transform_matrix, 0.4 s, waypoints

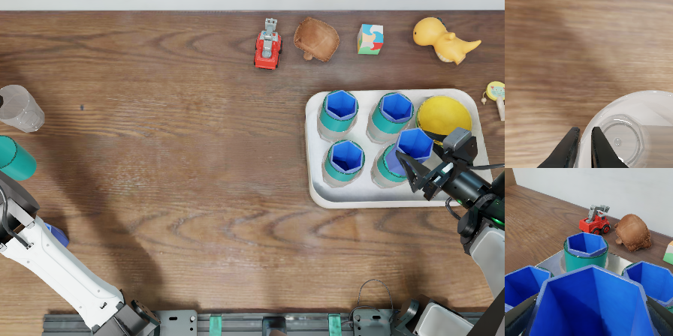R 322 -253 182, 75 63 -20, 64 -77 -1, 60. L 465 592 90, 57 -10 -82, 1 -99 13, 9. Camera 35 51 906, 32 -1 -95, -1 -100 1
right matrix: 0.159 0.642 0.750 0.322 0.124 -0.766 0.630 -0.253 0.979 -0.007 -0.202 0.182; gripper: 0.060
left matrix: 0.825 0.012 0.565 0.465 0.083 -0.991 -0.100 0.592 0.559 0.130 -0.819 0.090; gripper: 0.009

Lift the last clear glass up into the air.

right matrix: 0.160 0.642 0.750 0.322 0.124 -0.766 0.630 -0.253 0.979 -0.008 -0.202 0.182; gripper: 0.049
left matrix: 0.784 0.005 0.621 0.469 0.052 -0.997 -0.057 0.597 0.619 0.077 -0.782 0.143; gripper: 0.000
